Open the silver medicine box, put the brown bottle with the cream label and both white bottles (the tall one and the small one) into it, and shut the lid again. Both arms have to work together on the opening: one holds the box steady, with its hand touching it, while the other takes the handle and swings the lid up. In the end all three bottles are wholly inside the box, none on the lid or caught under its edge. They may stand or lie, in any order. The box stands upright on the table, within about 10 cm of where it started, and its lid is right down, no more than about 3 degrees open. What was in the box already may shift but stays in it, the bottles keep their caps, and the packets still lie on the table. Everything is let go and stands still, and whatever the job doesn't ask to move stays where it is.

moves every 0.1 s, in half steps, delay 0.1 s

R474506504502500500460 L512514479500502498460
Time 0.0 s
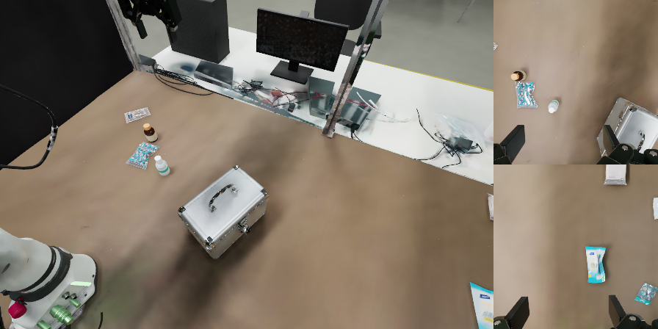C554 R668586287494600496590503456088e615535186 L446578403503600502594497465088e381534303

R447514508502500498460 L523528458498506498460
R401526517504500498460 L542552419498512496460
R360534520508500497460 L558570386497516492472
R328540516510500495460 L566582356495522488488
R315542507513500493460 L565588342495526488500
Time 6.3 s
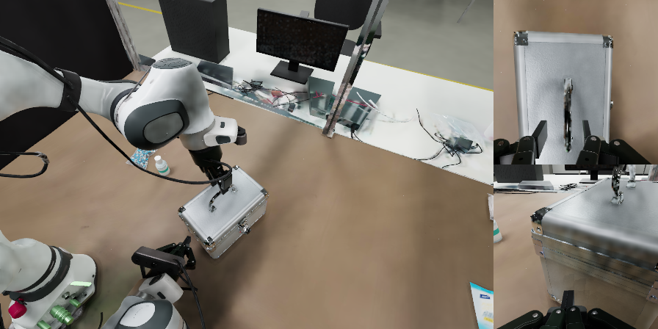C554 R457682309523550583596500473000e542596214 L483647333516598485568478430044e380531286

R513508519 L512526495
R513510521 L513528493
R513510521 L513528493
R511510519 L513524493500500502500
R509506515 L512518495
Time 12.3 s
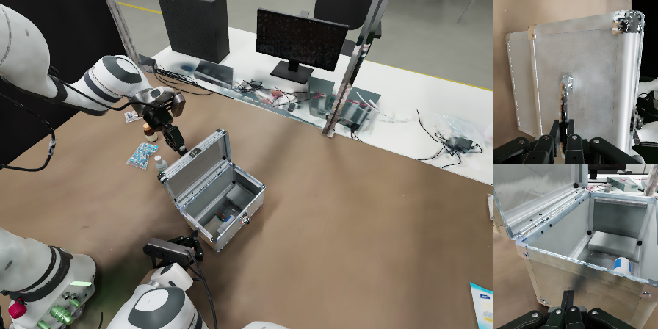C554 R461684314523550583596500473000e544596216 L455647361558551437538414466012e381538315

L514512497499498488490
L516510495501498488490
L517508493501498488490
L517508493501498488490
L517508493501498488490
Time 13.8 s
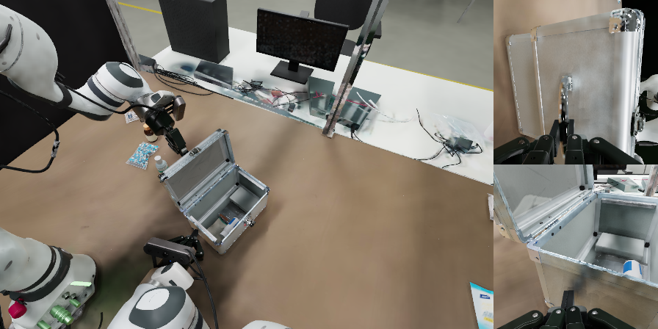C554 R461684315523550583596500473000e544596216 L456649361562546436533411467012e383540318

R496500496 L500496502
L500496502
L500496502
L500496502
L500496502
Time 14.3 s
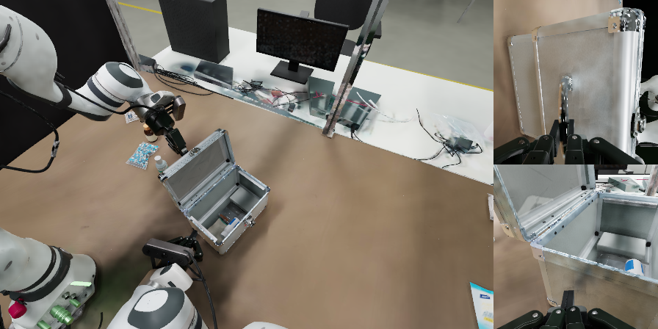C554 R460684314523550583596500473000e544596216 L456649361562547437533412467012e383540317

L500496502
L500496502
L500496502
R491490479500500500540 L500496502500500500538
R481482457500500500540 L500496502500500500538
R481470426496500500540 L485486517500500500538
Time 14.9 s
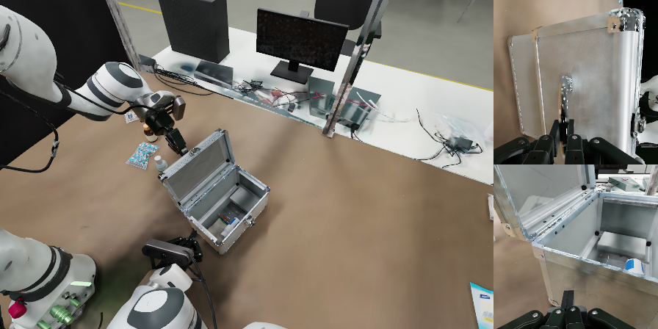C554 R459684313522551583597501474013e544594216 L456649361562547437533412466021e382539317

R491462405490502499540 L470474532500500500528
R539462404482502501533 L442470552507502509515
R586464416476502502520 L415468564515506517500
R645470432470500504507 L398484557528512534500
R687478441461498507500 L390498548539516547500
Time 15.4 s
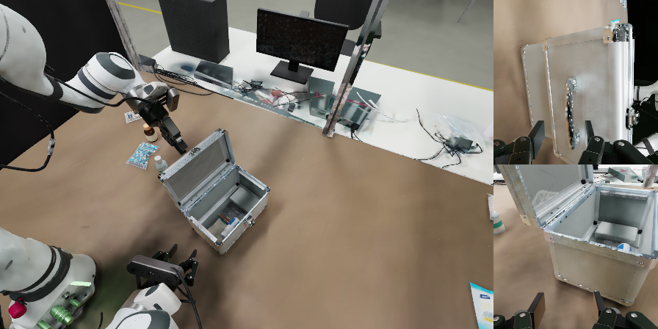C554 R460678298521559578596501473059e549582214 L448645370560556442537417458050e380538314

R713482441459498509500 L399512539546516553500
R723482433459498509500 L408520532552514556500
R724480423459496507500 L410528522554512556500
R716480417461496507500 L411532516554512556500
R710476416462494505500 L409536514556512554500
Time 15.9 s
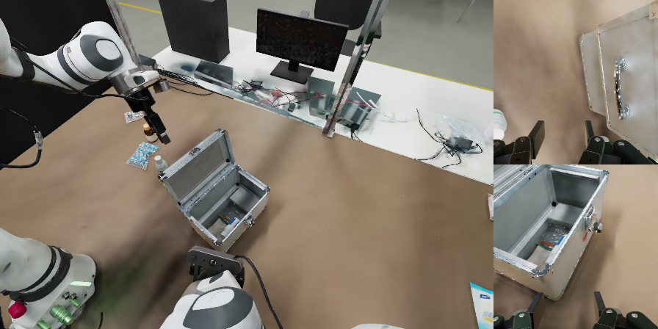C554 R494676291515579560596502474059e574557213 L432648379532587464553452430050e375533303

R706474418464494505500 L407540518556512552500
R702472422466496504500 L413554516555512548500
R698470426468496504500 L419568514553510544500
R693468429470496506500 L439576508536506531500
R691466433472494506500 L458578501519502519500
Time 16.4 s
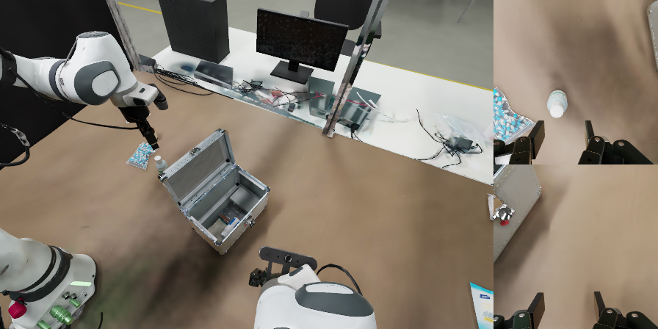C554 R530675280509592537597501475059e591540198 L418658383505600497555494417050e372531292

R679466438476494504500 L472554502507502513500
R638468454488496501500 L477532508503500510500
R637468455490496501500 L483516513501500510500
R646468454488496503500 L485510515501500510500
R668468454484494503500 L485510515499498510500
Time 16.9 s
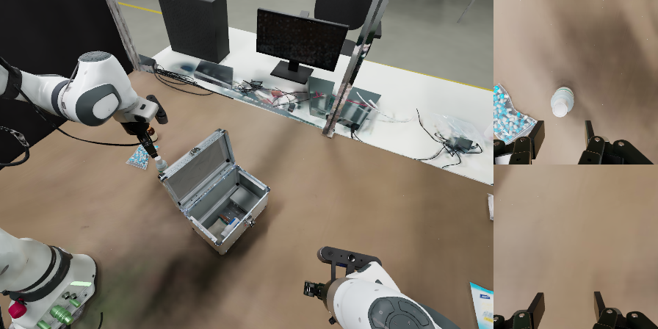C554 R555673271505598521597500477059e595533181 L417664381504600500554498416050e372531292

R691464457484494503500 L485510515499498510500
R694464453484494503500 L489510513499498508500
R682464453486494503500 L493508512500500506500
R668466452486494503500 L499506508
R664470453488492503500 L502502504
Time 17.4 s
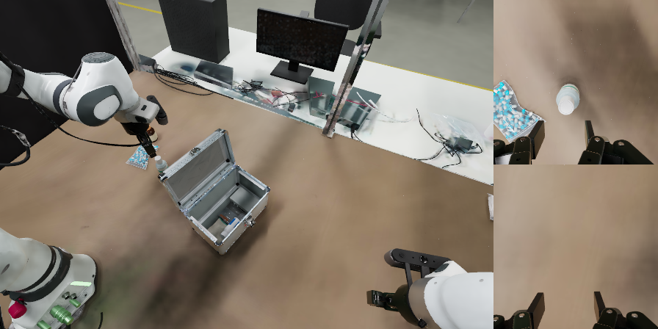C554 R594670262502600507598499480059e596530167 L415665383500600500555500416050e373531294

R666470455490492505500
R671472458492494503500
R675474460494494504500 L498496498
R679474464496492502500 L496496496
R680474471498490500500 L496496496
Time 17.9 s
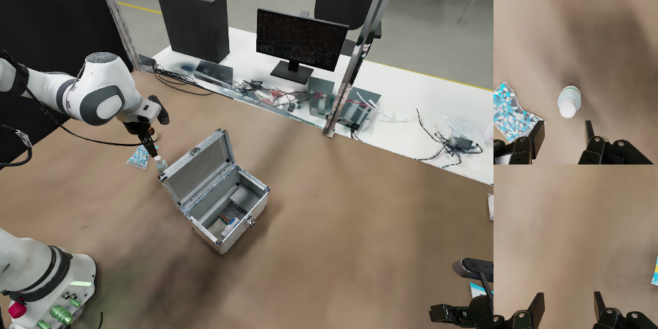C554 R627668254499600500598501482059e600530164 L415666383500600500555500416050e373531295

R682474473500490498500 L498496496
R682478473502490498500 L498496496
R681486465504490498500 L498496496
R681492459504490500500 L498496498
R682498447506490498500 L500496498
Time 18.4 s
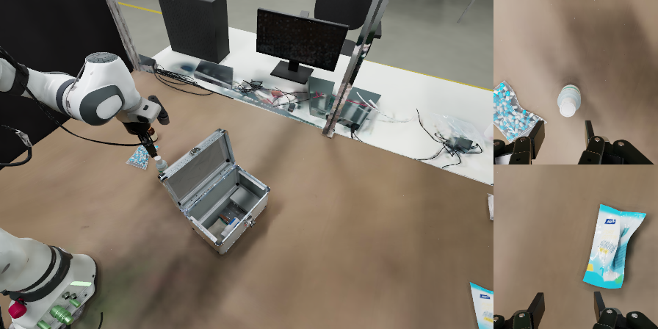C554 R657664247500600503599501486059e605530163 L415666383500600500555500416050e373531295

R681500440508490499500 L500496498
R677500432510490497500 L500496498
R673502428514492497500 L500496498
R668502422516492497500
R664504413516492497500
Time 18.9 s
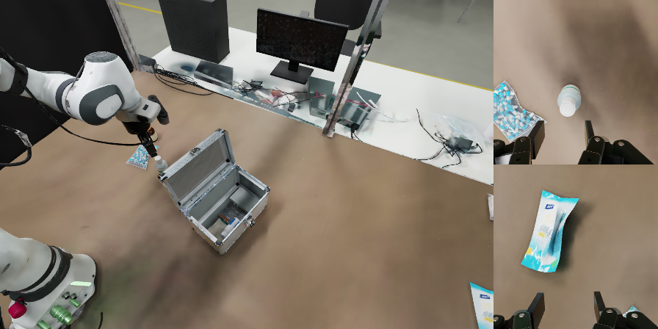C554 R691664230500600510600501491059e614531166 L415665383500600500555500416050e373531294

R661504405514492497500
R661506399514492497500
R656506393512492497500
R652508386510492499500
R649508380510492499500
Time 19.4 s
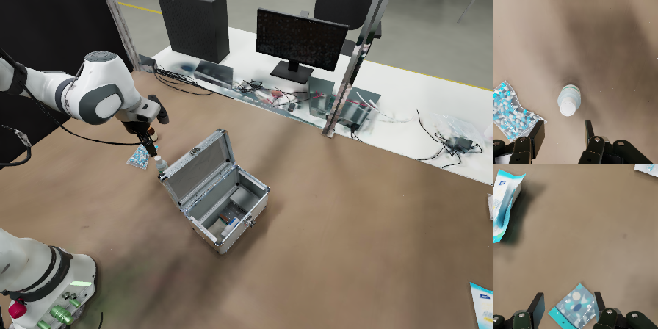C554 R715664211501598519600500495059e622533169 L415665383500600500555500416050e373531294

R647508378508492501500
R645510376506490500500
R645510374506490500500
R647512374504490500500
R647512374504490500500
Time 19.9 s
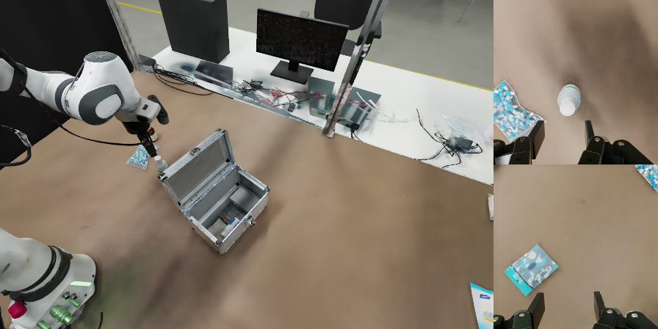C554 R741665184500597524600501499059e639540173 L415665383500600500555500416050e373531294

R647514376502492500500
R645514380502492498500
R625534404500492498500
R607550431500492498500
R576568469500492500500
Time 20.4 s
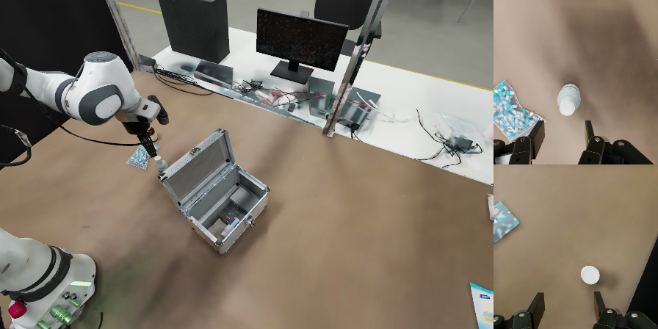C554 R762669161499597523600501501059e657552172 L415665383500600500555500416050e373531294

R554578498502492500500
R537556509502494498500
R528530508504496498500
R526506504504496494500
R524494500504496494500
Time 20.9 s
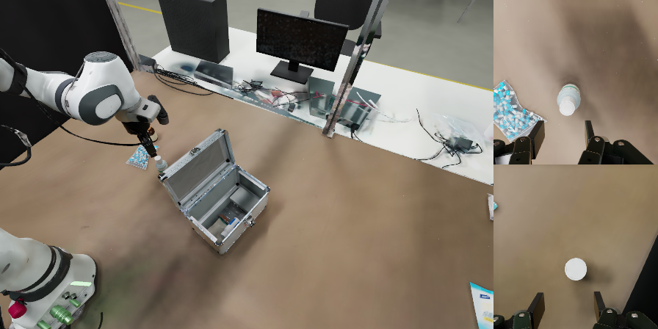C554 R767680160496597522600503503059e665560172 L415665383500600500555500416050e373531294

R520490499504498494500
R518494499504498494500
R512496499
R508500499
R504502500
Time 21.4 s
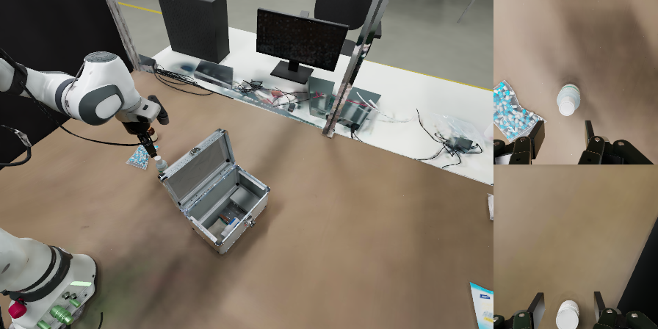C554 R769678160499597524600500504059e666561172 L415665383500600500555500416050e373531294

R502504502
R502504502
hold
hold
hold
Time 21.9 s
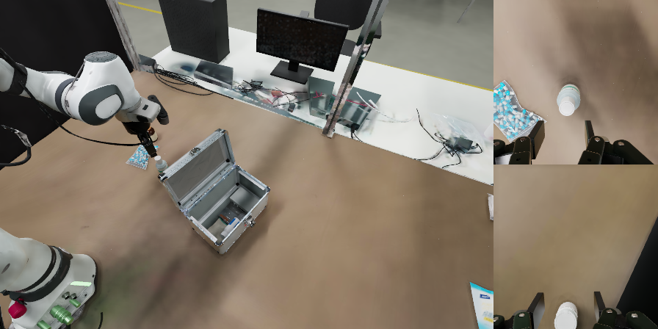C554 R769679160499597524600500504059e666561172 L415665383500600500555500416050e373531294

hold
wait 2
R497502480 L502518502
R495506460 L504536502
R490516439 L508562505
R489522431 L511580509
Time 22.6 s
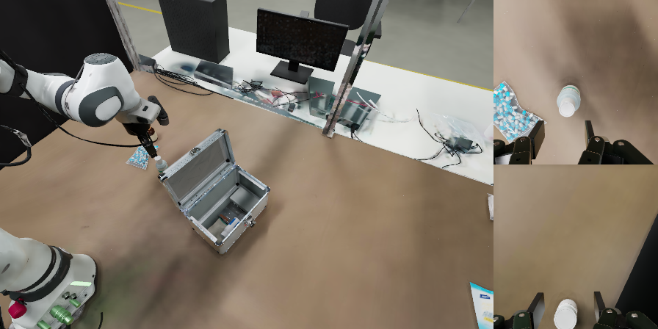C554 R769679158499597524600500504059e666561171 L415666383500600501555501416050e373531295

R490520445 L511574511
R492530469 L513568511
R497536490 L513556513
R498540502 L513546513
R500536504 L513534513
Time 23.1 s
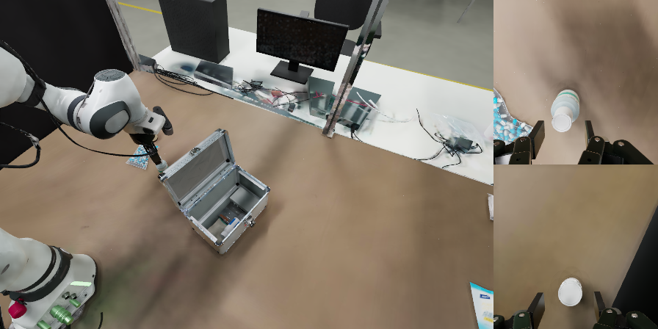C554 R767685149499597524600501503059e668564168 L416677383500600501554501416050e377533302

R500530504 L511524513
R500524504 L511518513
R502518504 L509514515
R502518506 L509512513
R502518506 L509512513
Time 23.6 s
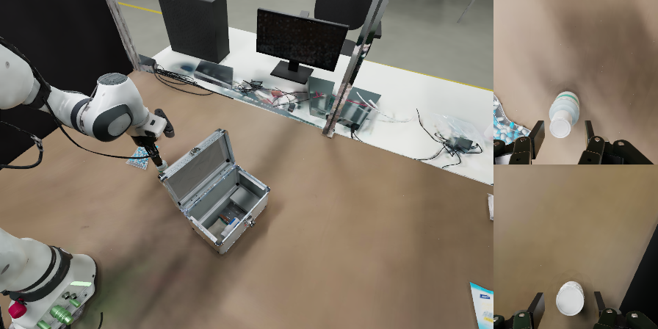C554 R767690150498597524600501503059e670566169 L416679383500600501554501416050e378534304

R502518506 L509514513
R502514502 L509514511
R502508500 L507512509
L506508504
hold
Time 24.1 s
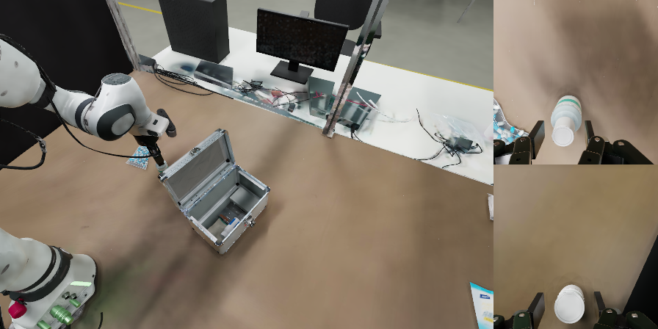C554 R767692151498597524600501503059e670567169 L417680384499600501554501416050e380535306

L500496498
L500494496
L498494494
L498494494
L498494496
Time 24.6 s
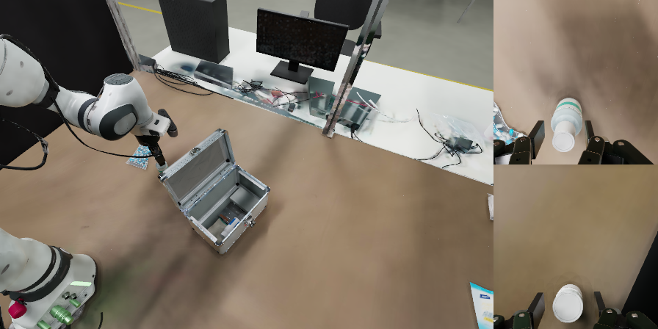C554 R768692151499597524600500504059e671567169 L417681385500600500555500416050e380535307

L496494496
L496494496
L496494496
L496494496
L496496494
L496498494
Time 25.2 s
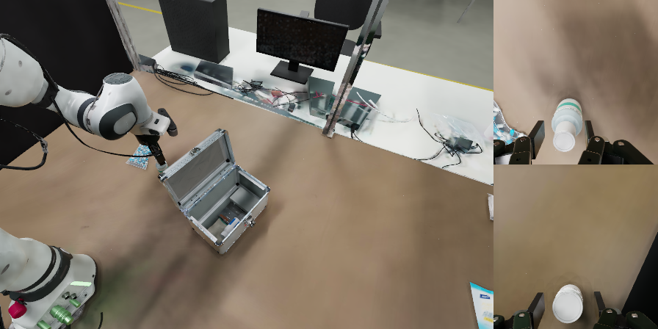C554 R768692151499597524600500504059e671567169 L418680385500600501555500416050e380535307

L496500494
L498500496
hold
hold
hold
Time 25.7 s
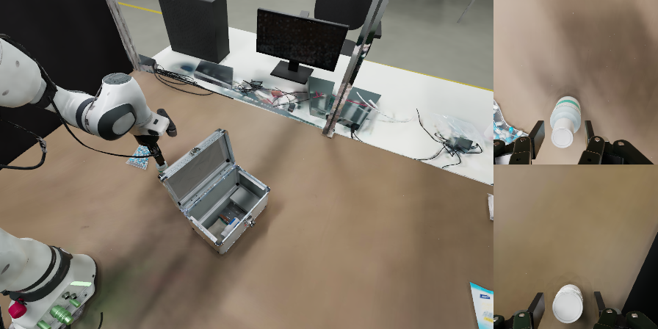C554 R768692151499597524600500504059e671567169 L417680384500600500555500416050e380535306

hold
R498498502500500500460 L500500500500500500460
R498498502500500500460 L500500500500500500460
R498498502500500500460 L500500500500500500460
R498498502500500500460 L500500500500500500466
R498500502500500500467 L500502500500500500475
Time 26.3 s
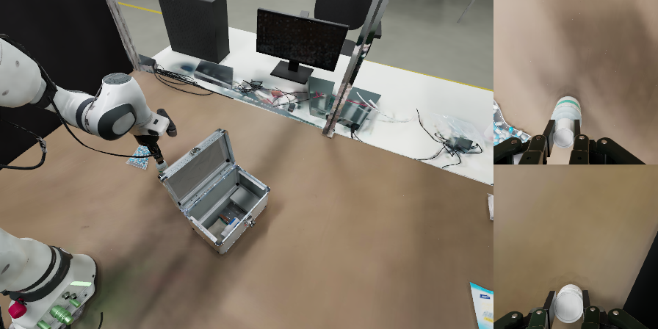C554 R768692151499597524600500504033e671567169 L417680384500600500555500416024e380535306

R498500500500500500468 L500500500500500500475
R498500500500500500468 L500500500500500500475
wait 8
R498472500 L500474500
R498446500 L500448500
R489408507 L510408507
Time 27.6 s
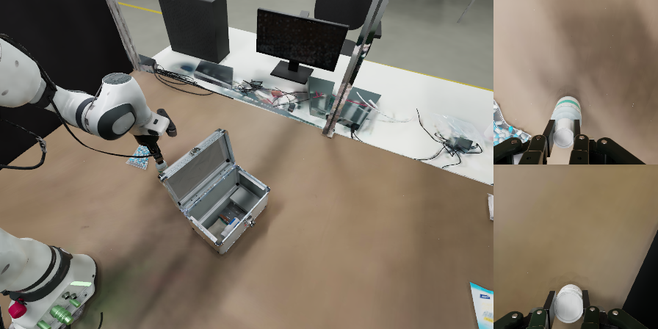C554 R768691151499597524600500504032e670566169 L417680384500600500555500416024e379534305

R477378512 L519376513
R441382534498498506490 L550374532502506500490
R412396554497496508490 L579388546502508500490
R376428582495496508490 L618420562502512500490
R351452600495496510490 L645450576500514500490
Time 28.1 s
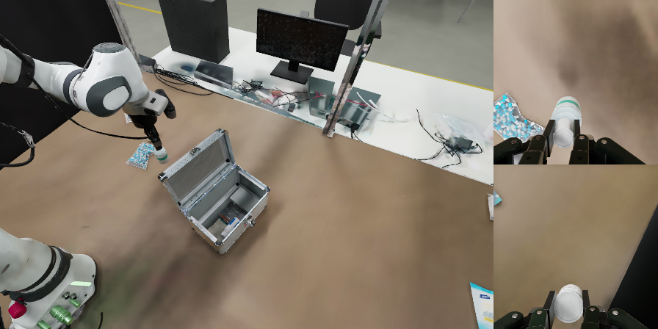C554 R765673157501597526600497506032e660555169 L423659386500600500552500415024e375532296

R340466607493496508490 L664470588498514502490
R338470609494496504490 L674484598496514504490
R340468607496496502490 L680490597496516504490
R342464603496494502490 L682490595498516504490
R347460602496494502490 L683486571500518504490
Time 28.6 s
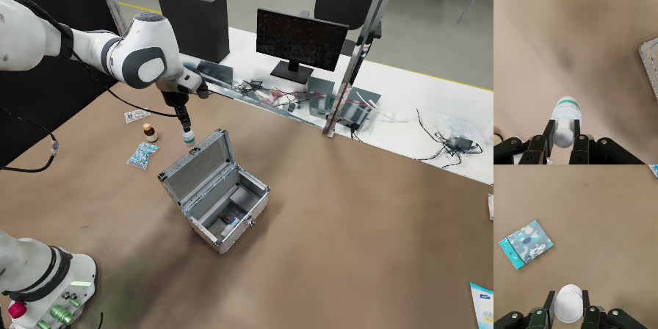C554 R735667182497597525599500512032e638539170 L455648398502600500540499408024e386537307

R351458602498494500490 L683482551500518504490
R356458606498496498490 L678480512502518506490
R358458606498496498490 L670480484504518506490
R360458604498494498490 L648486448505518508490
R362458603498494498490 L632490423505518508490
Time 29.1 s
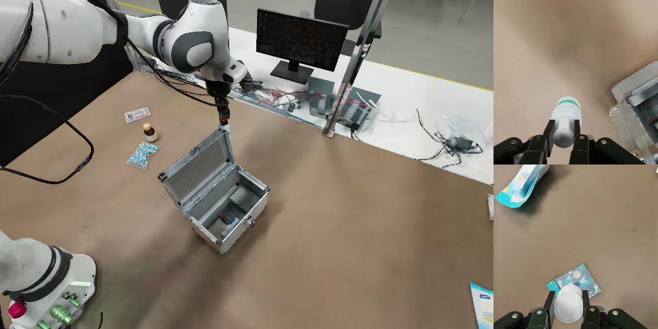C554 R710663202494597524598502518032e619532164 L485642396503600497528496404024e398544316

R363460601498494496490 L601496399507518509490
R365462601498494496490 L580500383508516507490
R365464599498494496490 L551506371508514507490
R365464599498494496490 L526508359510514507490
R365466597498494496490 L502508360510512507490
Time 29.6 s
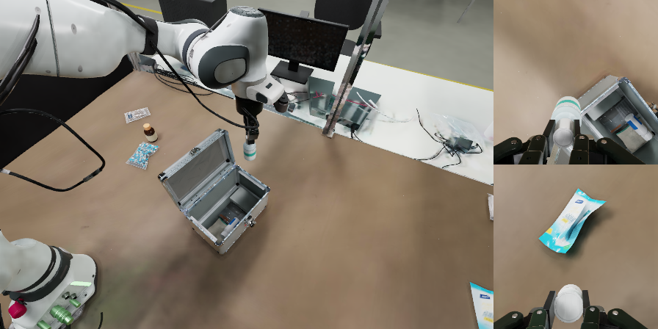C554 R680657225492597524597502526032e602530155 L506639367502600495515495401024e403544310

R365466597498494496490 L490508363512510505490
R363468597500496496490 L485508393512508503490
R361468601502496498490 L486510419512506501490
R357470602504496498490 L489512463512502499490
R355470602504496500490 L494512496510498499490
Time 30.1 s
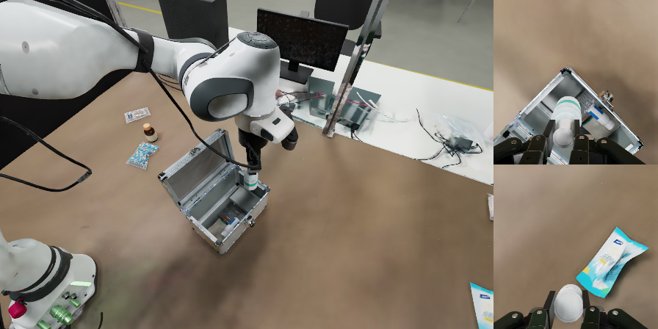C554 R652654244492597521594501533032e593531149 L505639341499600496508496400024e399539301

R353472602502496500490 L499512516510498499490
R351474602502496500490 L504512522508496499490
R349474602504496502490 L506510523508496499490
R346474606504496502490 L506510523508496499490
R344476607502496504490 L505510520508498499490
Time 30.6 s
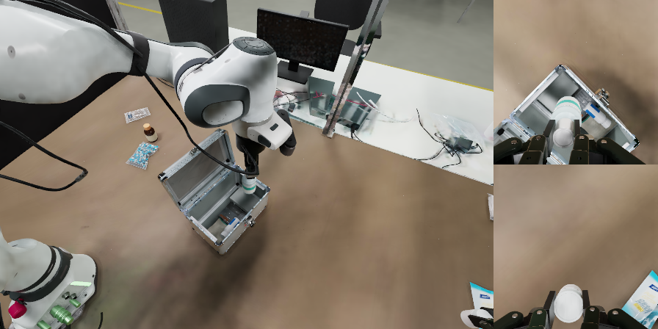C554 R623652260493597522592498539032e591532149 L505639342500600497509497400024e398538299

R342480611502498506490 L505508514
R338486615499498508490 L505506508
R333492617499496508490 L504504502
R331496619497496508490 L506504500
R331498619497496508490 L506504498
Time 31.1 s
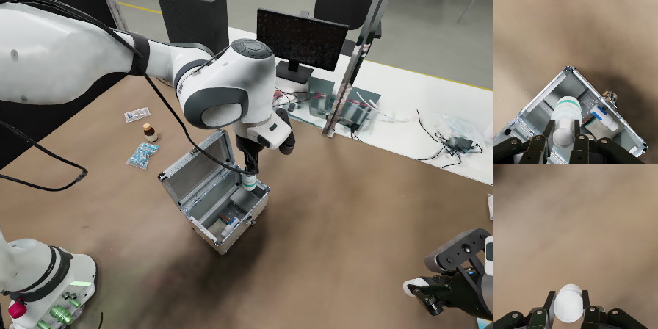C554 R593650275492597523590497544032e591531156 L505640343500600500509500400024e398538299

R337498617498498506490 L504502500
R342498613497498508490
R369498599497500508490
R392496587497500508490 L502498502
R433496567498502506490 L504498500
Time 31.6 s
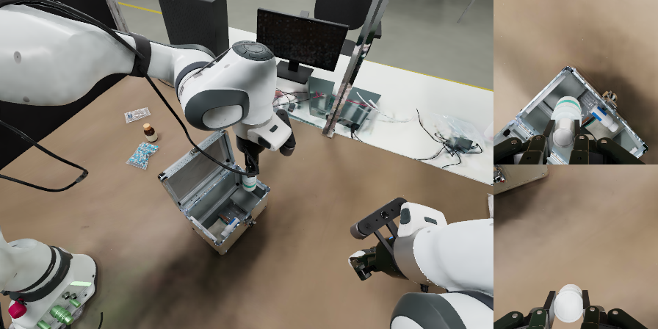C554 R567650289491597522588498547032e593531170 L505641343500600500509500400024e398538299

R462496549498504506490 L504498500
R481496537498504504490
R488494529
R492492528
R492490526
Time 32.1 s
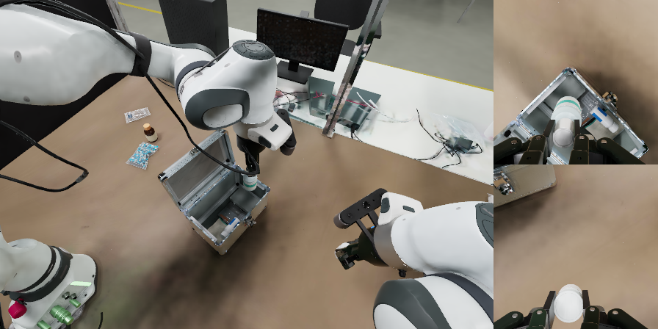C554 R563650292489597522588499548032e595532177 L505640343500600500509500400024e398538300

R492494522
R495498514
R498502506
hold
hold
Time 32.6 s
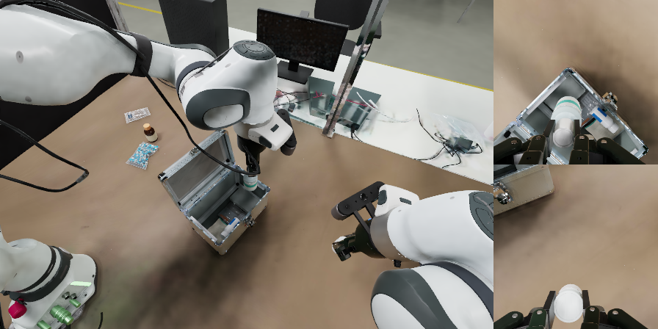C554 R562649295488597522589500546032e596532179 L505641343500600500509500400024e398538300

R500498496
R500496496
R502496496
R504496496
R504498496
R504496496
R502496496
R502498496
R502496496 L498524498
R502498496 L498550498
R502498496 L500578498
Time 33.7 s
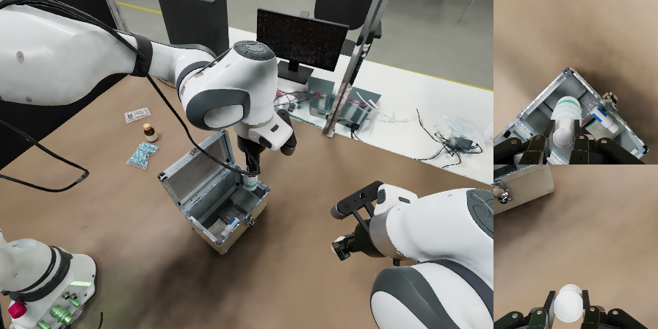C554 R562649295488597521589501546032e596532180 L505642343499600500509500400024e399539301

R502498496 L502600500
R502500496 L504606500
R502502496 L502602500
R502502496 L502590500
R502502496 L500574500
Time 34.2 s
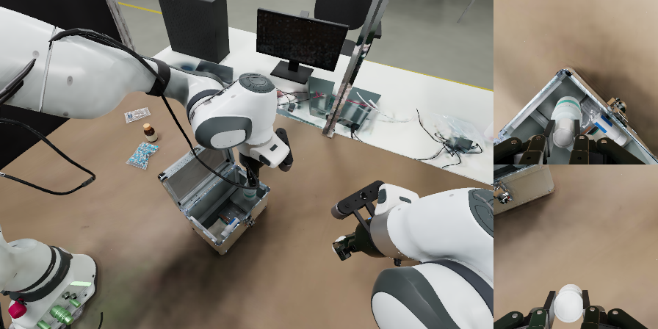C554 R562649295489597521589500546032e596532179 L505658343498600499508499400024e404542304

R500502498 L500560500
L500544502502496496490
L498536504502496496490
L498530504504496496490
L498526504504496496490
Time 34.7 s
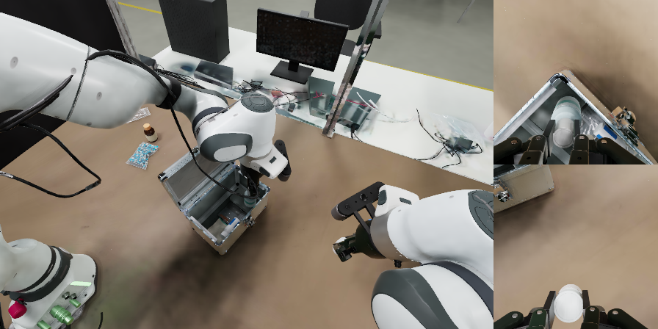C554 R562649295489597521589500546032e596532179 L506669343498600498508499400024e408545307

L498526502
L498524502
L496526502
L496526504
L496520504
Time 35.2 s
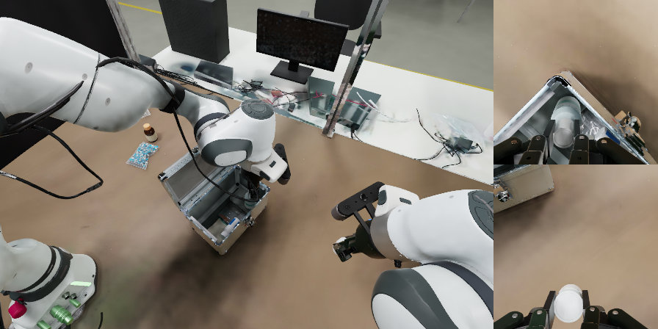C554 R562649295489597521589500546032e596532179 L506672343498600499509499400024e409546308

L496514504
L496508504
L498504502
L496504502
L494500500
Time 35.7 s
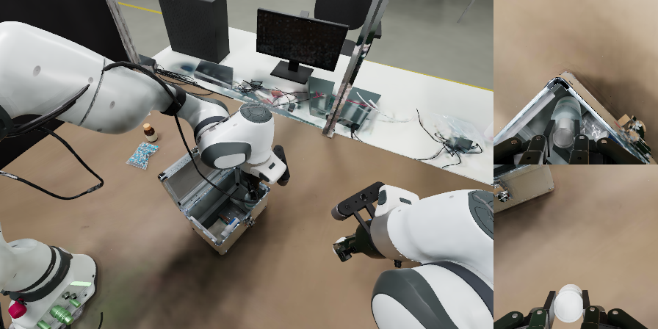C554 R562649295489597521589500546032e596532179 L506674343499600499509500400024e410547308

L494498500
L494498500
L494496500
L496498500
L496498500
